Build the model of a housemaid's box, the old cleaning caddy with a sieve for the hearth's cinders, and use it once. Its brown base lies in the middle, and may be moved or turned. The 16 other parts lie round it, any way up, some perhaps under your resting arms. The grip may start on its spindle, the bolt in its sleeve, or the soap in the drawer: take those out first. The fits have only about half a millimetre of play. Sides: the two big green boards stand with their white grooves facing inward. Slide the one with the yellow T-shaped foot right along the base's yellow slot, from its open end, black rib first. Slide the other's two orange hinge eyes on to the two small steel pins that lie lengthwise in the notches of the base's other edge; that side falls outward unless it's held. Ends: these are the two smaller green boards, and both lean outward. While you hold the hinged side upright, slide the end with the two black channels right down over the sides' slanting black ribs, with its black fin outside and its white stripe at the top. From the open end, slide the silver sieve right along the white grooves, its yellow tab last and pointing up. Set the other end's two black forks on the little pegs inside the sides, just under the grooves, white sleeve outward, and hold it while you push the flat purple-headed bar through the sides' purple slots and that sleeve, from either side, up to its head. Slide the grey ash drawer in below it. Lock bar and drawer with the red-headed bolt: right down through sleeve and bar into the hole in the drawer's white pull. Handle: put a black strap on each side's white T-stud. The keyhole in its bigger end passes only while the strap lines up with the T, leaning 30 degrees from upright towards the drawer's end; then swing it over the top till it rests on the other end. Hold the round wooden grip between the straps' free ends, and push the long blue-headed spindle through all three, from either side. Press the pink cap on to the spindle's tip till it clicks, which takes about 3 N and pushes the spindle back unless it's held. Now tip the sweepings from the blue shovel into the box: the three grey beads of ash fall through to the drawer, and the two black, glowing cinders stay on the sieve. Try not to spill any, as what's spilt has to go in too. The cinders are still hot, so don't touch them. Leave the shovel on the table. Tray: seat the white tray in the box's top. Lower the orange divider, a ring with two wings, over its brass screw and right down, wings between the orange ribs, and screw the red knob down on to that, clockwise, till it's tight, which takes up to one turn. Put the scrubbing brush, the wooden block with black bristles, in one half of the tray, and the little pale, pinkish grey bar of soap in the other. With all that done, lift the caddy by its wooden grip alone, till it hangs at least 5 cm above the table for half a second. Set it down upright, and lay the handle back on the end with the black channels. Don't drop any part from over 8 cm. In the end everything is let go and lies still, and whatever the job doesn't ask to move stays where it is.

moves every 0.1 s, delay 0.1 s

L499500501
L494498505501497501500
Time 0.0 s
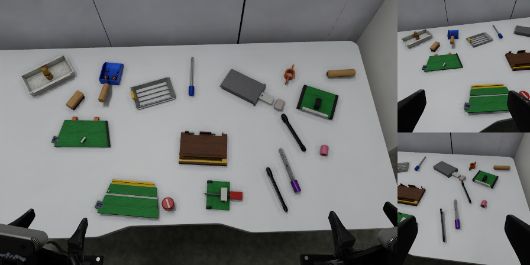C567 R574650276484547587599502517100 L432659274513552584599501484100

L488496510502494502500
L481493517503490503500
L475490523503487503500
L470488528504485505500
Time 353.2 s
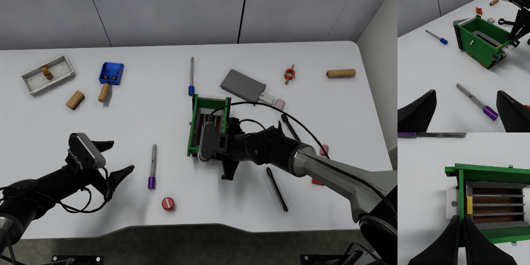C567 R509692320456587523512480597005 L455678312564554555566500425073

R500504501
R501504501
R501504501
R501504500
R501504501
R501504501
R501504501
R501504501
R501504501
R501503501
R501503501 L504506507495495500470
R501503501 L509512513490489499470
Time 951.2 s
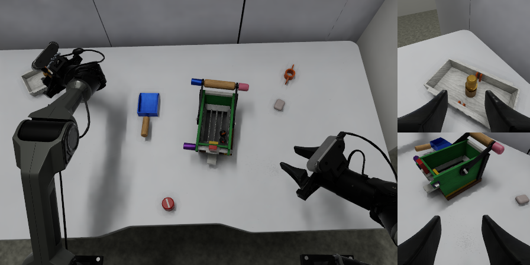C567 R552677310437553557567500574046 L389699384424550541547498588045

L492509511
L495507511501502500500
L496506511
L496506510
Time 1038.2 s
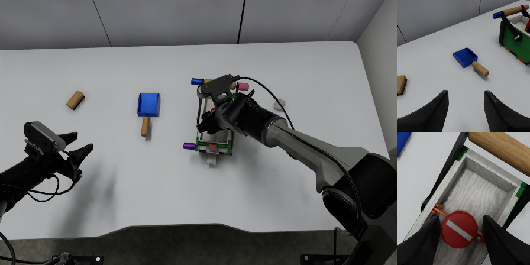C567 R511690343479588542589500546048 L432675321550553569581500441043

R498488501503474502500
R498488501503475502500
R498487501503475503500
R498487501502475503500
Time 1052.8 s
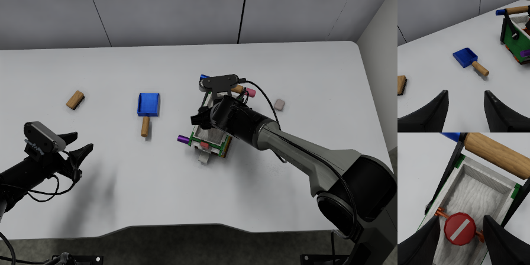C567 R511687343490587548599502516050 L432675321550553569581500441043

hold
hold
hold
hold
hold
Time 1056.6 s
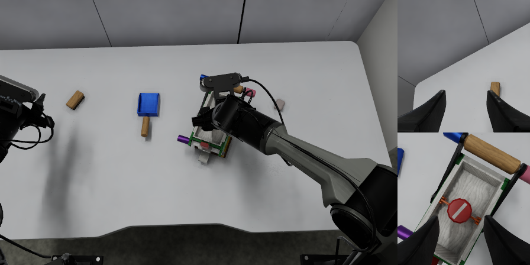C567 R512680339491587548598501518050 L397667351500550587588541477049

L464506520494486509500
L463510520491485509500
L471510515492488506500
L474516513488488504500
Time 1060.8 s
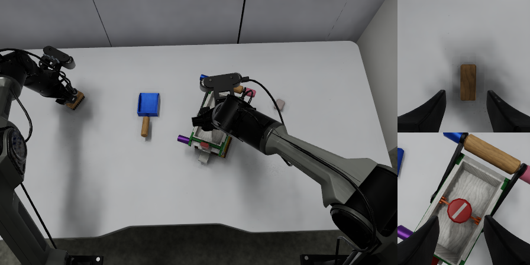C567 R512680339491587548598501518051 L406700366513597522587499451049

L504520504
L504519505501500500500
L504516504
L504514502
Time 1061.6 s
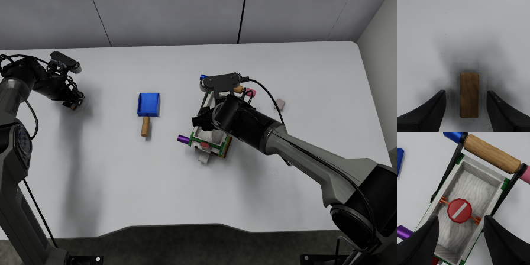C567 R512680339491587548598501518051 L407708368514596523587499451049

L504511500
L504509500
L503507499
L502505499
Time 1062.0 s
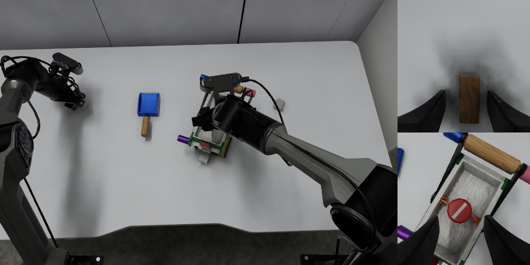C567 R512680339491587548598501518051 L407710368514596523587499451049

L502504498
L502504498
L502504498
L502504498
L502504498
L502503499
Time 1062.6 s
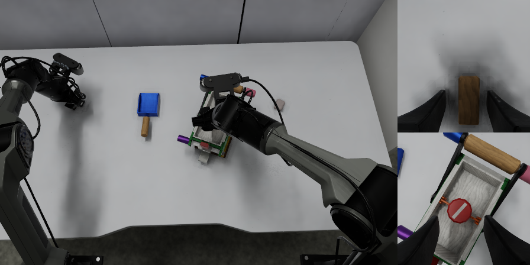C567 R512680339491587548598501518051 L407710368514596523587499451049

L502502499
hold
hold
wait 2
L500500500500500500460
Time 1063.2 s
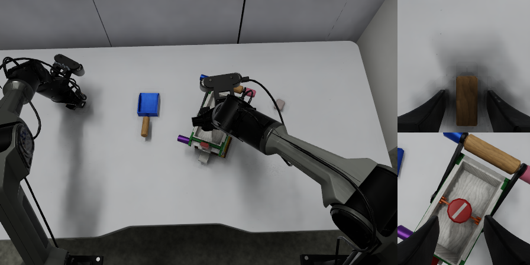C567 R512680339491587548598501518051 L407711368514596523587499451049

L500500500500499500460
L500500500500499500465
L500500500500500500478
L500500500500500500478
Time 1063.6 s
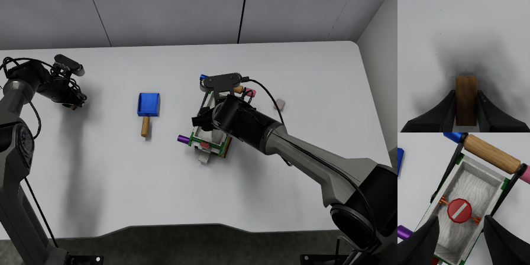C567 R512680339491587548598501518051 L408711368514596523587499451023

L500500500500500500478
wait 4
R504480504502501500500 L500486500
R509459509504501500500 L501472500
R519459519508501501500 L513468501500505500490
R527469525512501501500 L524466504502509501490
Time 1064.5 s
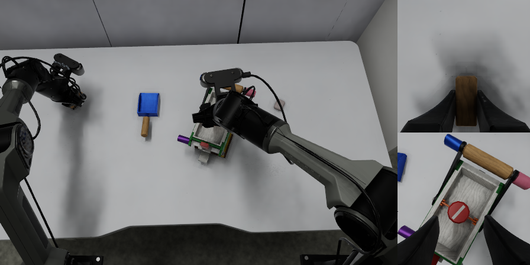C567 R513673340491586550598500518051 L408709368514596522587498450023

R532482531514501501500 L532470505502512502490
R534487531515500500500 L537475504503514503490
R535487530516499500500 L539478503503516503490
R535486529517498500500 L539479502503517503490
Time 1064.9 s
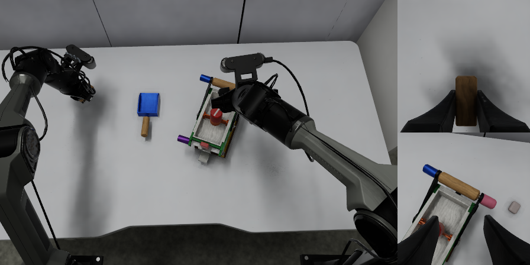C567 R524667348491579561599498516051 L420701369517596521580499441023

R536486525517496499500 L539480500503517503490
R537485522517495499500 L539479499503517503490
R537485519517494499500 L539479498503516503490
R534486512516493499500 L539479497503517503490
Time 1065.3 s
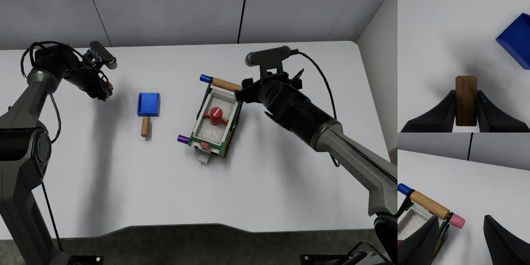C567 R537664355490568573598493519051 L434698368519596520568501427023

R532489506515491499500 L539479495504517503490
R530490501514489499500 L538479494504517503490
R526494493512487499500 L538479493504516503490
R522498486510486499500 L538480491504516503490
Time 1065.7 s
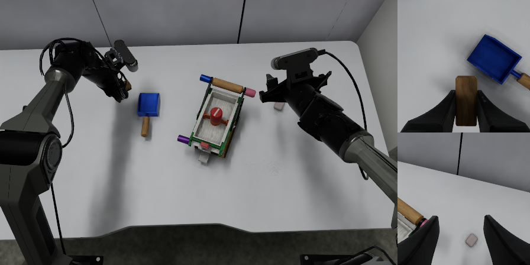C567 R551661356484556581595488527051 L449693366522596519552505415023

R519501481508485499500 L538479490504516503490
R513505474506484499500 L537479489504517503490
R507509467504483499500 L537479488504517503490
R503512463502482500500 L536479487504517503490
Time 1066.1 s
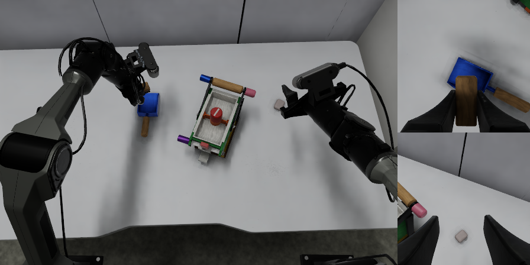C567 R557663350474551582591485539051 L461689363523596517538507408023

R499514461500483502500 L535479486504516502490
R496515460498484503500 L535479484504516502490
R494516459497485503500 L534479484504516502490
R492516458496486504500 L534479482505516502490
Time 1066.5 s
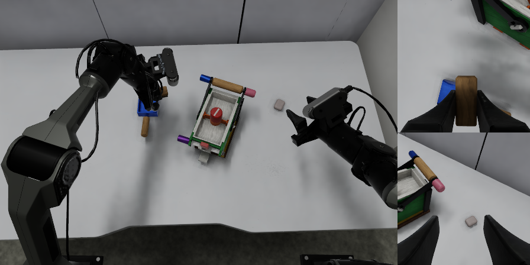C567 R558668337459551576583485554051 L474685358525596515521510403023

R490516458495487504500 L533479481505516502490
R489515458494487505500 L533479480505516502490
R491510471496491504500 L520484486503511502490
R490510471495492504500 L519484486503511502490
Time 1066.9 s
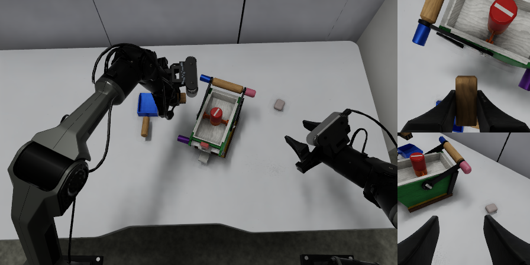C567 R556673324448553567575491565051 L486681351527595514504513401023

R489511467494492505500 L522482483504513501490
R487513460493490506500 L527480479505515501490
R489509471495492505500 L531479475505517501490
R493504484497495503500 L530479473505517501490
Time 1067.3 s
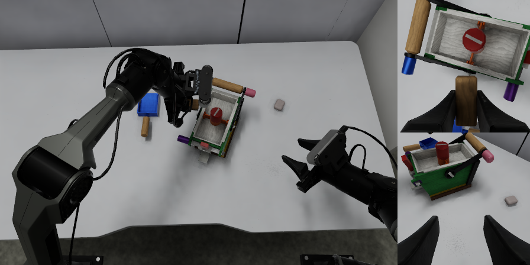C567 R553676313441554560570497572051 L495678345528595512490515402023

R497501495498498502500 L528479474505516501490
R498500498 L523491477505514501490
R498500498 L518501482504511501490
R498499499 L514508486504509501490
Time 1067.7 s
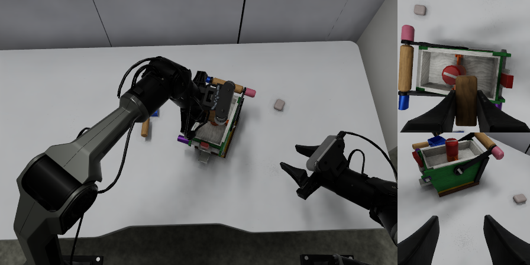C567 R553677311439554557568499574051 L505675336530595510473518405023

R498499499 L509509491503507501490
R498499499 L504509497503504501490
R498499499 L500509501
R498499499 L498510503
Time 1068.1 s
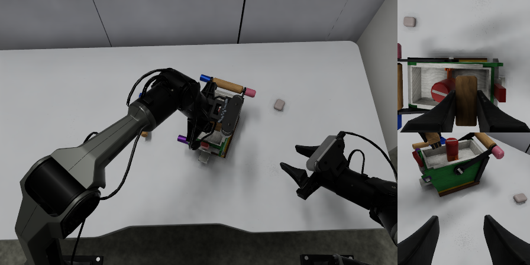C567 R552677311439554557568499574051 L508679332530595509466520408023

L498510503
L498509503
L498509503
L498509502
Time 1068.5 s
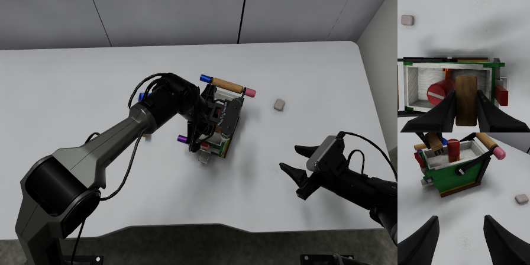C567 R552677311438554557567500574051 L508682332530595510466521408023

L498509502
L498506502
L499503502
L499501502
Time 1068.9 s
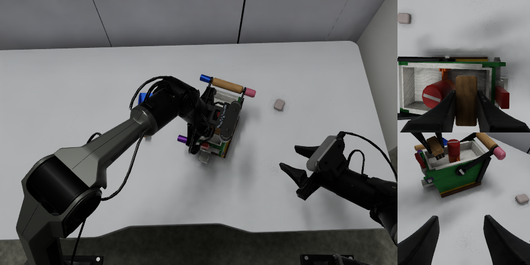C567 R552677310438554557567500574051 L508684332530595510466521408023

L499500502
L499500502
L499500502
L499500502
L499500502
L499500502
L499500502
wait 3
L499503502499499499490
L499508502
L499511501498499499490
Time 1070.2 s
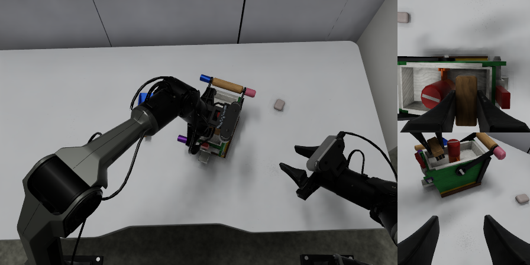C567 R552677310438554557567500574051 L508685333530595511465521409023

L499513500
L499510499497499499490
L499509498
L500509498
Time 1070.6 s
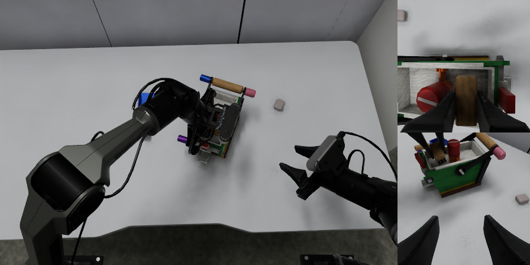C567 R552677310438554557567500574051 L508688333530595510465520409023

L500509498
L499510498
L499510498
L499509498
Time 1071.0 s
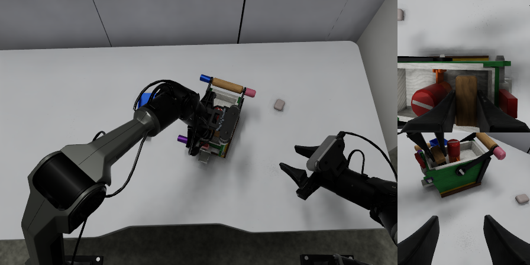C567 R552677310438554557567500574051 L508690333530595510465520409023

L499507499
L499504499
L499503498
L499502498
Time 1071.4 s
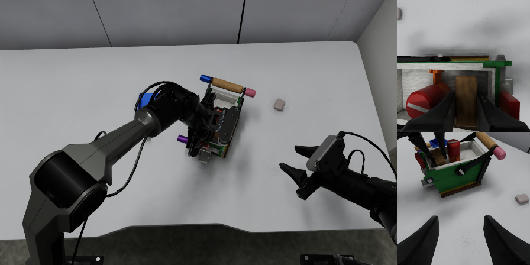C567 R552677310438554557567500574051 L508692333530595510465520409023

L499502498
L499502498
L499502498
L499502498
L500501498
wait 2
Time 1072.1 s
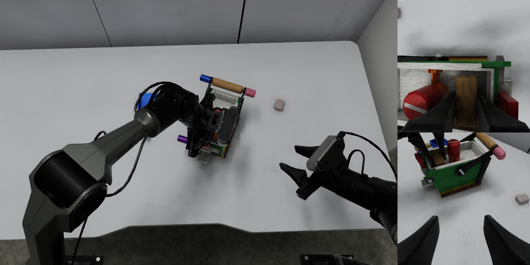C567 R552677310438554557567500574051 L508692333530595509466519408023

L500500500500500500514
L500500500500500500512
L500500500500500500510
hold
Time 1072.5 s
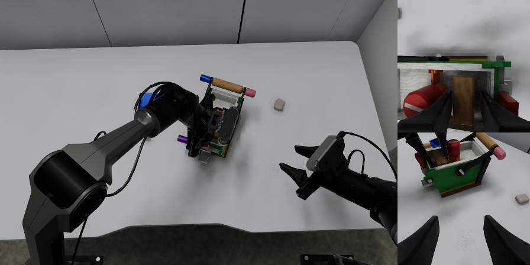C567 R552677310438554557567500574051 L508692333531595509466520408034

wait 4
L497492499
L494483498
L492476497
L491471497
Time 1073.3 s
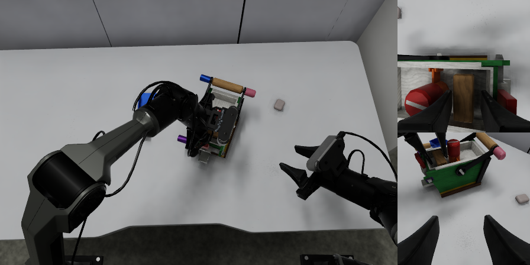C567 R552677310438554557567500574051 L507690332530595508466519408034

L494477499
L497484501
L499490502
L500492502
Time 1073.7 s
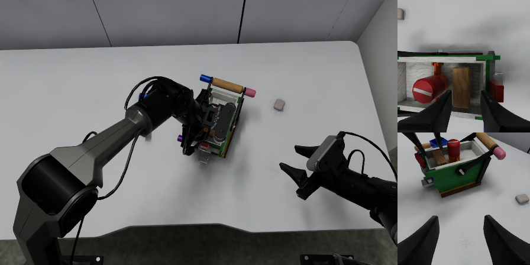C567 R552677310438554557567500574051 L505686331530595508466518408034

L500493502
L500496501
L499497501
L499498501
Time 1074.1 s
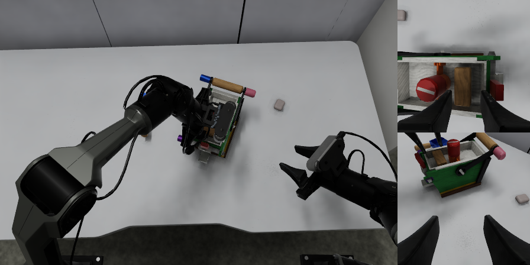C567 R552677310438554557567500574051 L505684332531595508466519408034

L499498501
L499498501
L499498501
L500498501
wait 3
R507496513501507502509
R515492526501513503509
R516492528501514503505
R521491532501517504500
R523491533500519505500
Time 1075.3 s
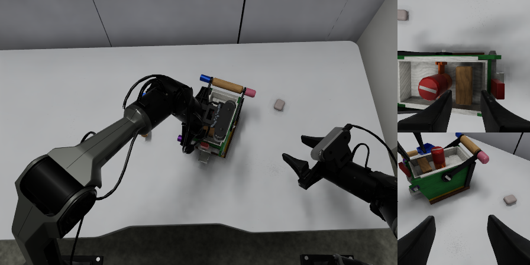C567 R556675318443551564576502565059 L505684332531595509466519408034

R520493527500516504500
R522493528499517504500
R525493530499519505500
R520495523499515504500
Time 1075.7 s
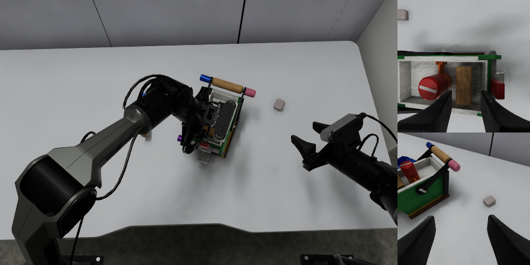C567 R562673326452550573585506552059 L505684332531595509466519408034

R522495524499517505500
R524495526499518506500
R529495529498521507500
R531495529498523508500
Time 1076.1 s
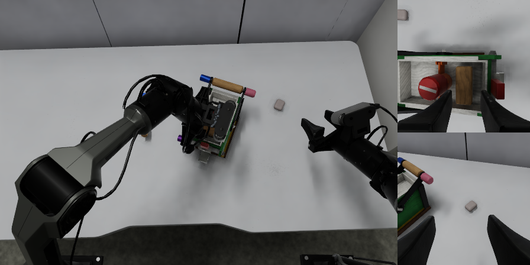C567 R570671334464548580593511535059 L505684332531595509466519408034

R531497527497523509500
R530499525497523509500
R529501522496522510500
R529502520496522510500
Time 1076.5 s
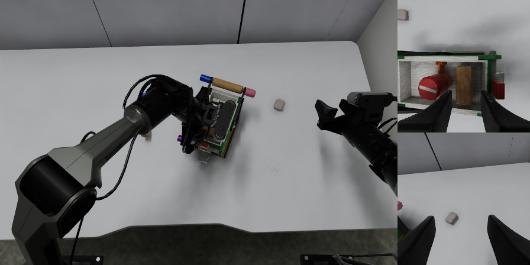C567 R580671343480548585597521511059 L505684332531595509466519408034

R528503518496521510500
R526505516495521511500
R524507514495521511500
R523508512494521511500
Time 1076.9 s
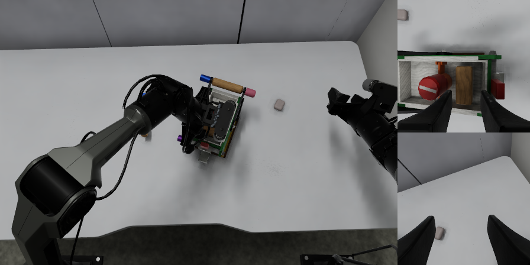C567 R589672350495550586594532487059 L505684332531595509466519408034

R521509510494520512500
R519510509494520512500
R516512508494519513500
R515514506493519513500
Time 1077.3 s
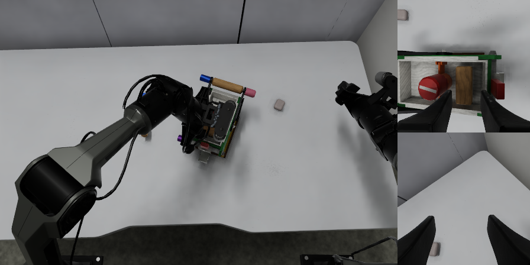C567 R596675353507556583583542464059 L505684332531595509466519408034

R512515505492518513500
R510515504492518513500
R507516502492518514500
R505517501492518515500
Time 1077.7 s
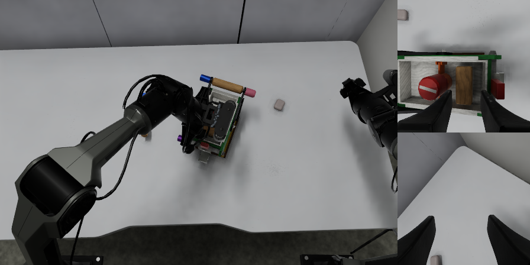C567 R601680356515563576567549445059 L505684332531595509466519408034

R501518501492517515500
R499518500492516515500
R496518500491515515500
R494518499491515516500
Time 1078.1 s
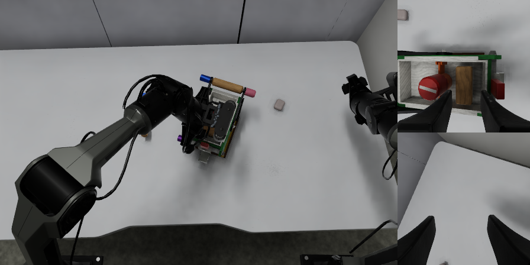C567 R603686356519572567546553429059 L505684332531595509466519408034

R490519499491515517500
R487519498491514517500
R484518498491513517500
R482517498491513517500
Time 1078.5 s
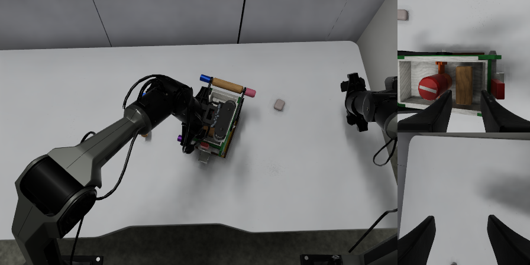C567 R601692357516581557523553418059 L505684332531595509466519408034

R480516499490513518500
R477516499490513519500
R475515498490512519500
R472514498490511520500
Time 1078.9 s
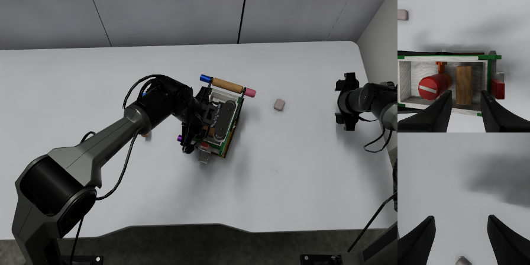C567 R596697357508588547501547412059 L505684332531595509466519408034

R470512499490511520500
R468510499491510520500
R465509500491510520500
R464507500490509521500
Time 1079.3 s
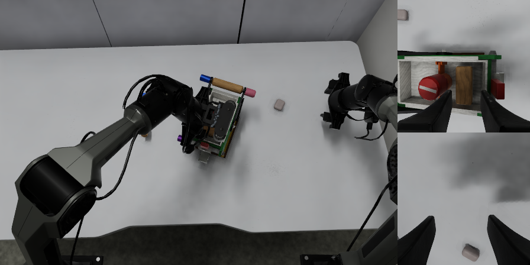C567 R589701358495592538480537409059 L505684332531595509466519408034

R462505501490508521500
R461503501490508522500
R462501501491507521500
R465499501492506519500
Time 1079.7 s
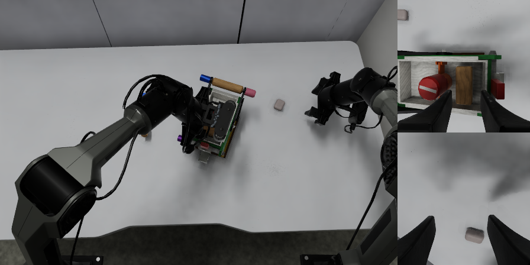C567 R579703359479593532464523410059 L505684332531595509466519408034

R469498500493504516500
R477497499495502511500
R480496498496501509500
R482496499496501508500
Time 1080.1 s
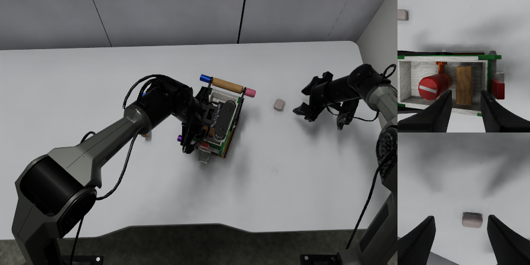C567 R572704361467590528455511411059 L505684332531595509466519408034

R482496499496501509500
R482496498496500509500
R482496498496500508500
R483496498497500508500
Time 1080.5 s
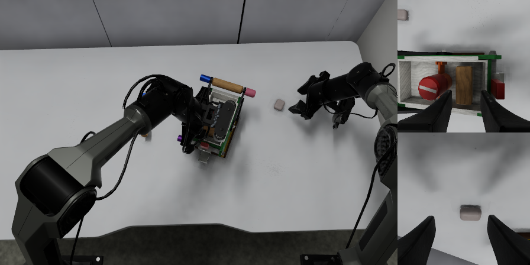C567 R569703361462589526453506412059 L505684332531595509466519408034

R483496498497500507500
R486496497497500506500
R489496497498499504500
R491497497498499503500
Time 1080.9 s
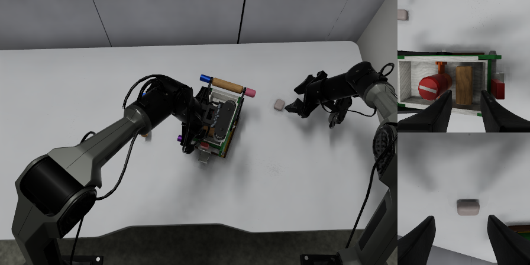C567 R567703362458587526451502413059 L505684332531595509466519408034

R492497497
R492497496
R492497496
R492497496
R492497496
R492497496
R492497496
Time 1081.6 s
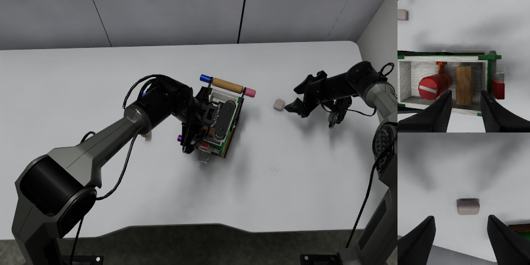C567 R567703362458587525451502413059 L505684332531595509466519408034

R493497497
R495498498
R498498499
hold
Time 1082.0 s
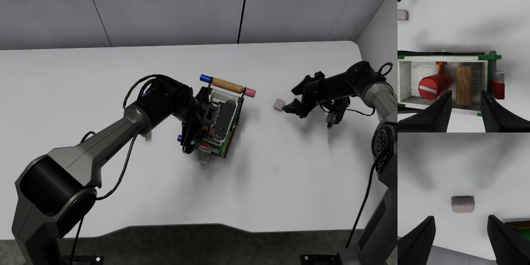C567 R565703361456587524452500412059 L505684332531595509466519408034

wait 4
R495507502
R491514504501499500500
R490517505
R493519506
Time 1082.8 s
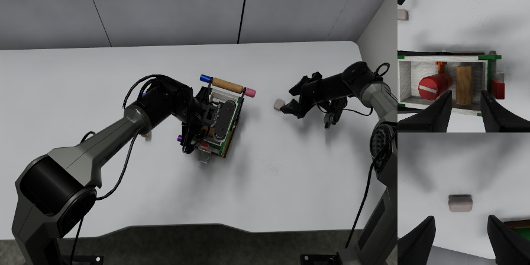C567 R563704361455586523453498412059 L505684332531595509466519408034

R495518505
R497515505
R498513504
R499512504
